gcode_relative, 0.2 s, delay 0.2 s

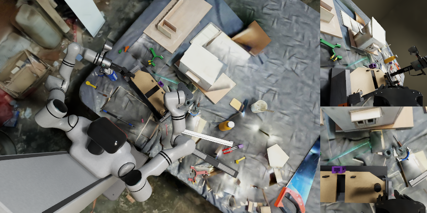R 363 -132 124, -2 1 -100, -18 -98 0, 27. L 375 148 192, 30 -85 -43, -37 -52 77, 6. Camera 179 -200 1321, 14 11 -98, 63 -78 0

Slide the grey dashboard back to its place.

T1 G91 G1 X0.3 Y-0.5 Z-0.2 A0.0 B0.0 C0.2 S26.3
T2 G91 G1 X14.4 Y5.3 Z-9.6 A7.9 B2.2 C0.9 S6.1
